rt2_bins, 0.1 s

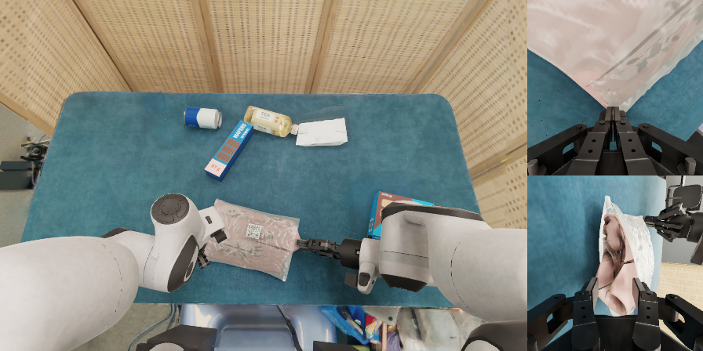R 352 -78 64, 12 88 -45, 5 45 89, 40. L 303 217 31, -14 2 -99, -78 -62 10, 2. Camera 232 23 871, 36 4 -93, 11 -99 0

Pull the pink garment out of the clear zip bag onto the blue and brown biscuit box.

0 128 128 128 128 128 128 136 128 128 128 128 128 128 255
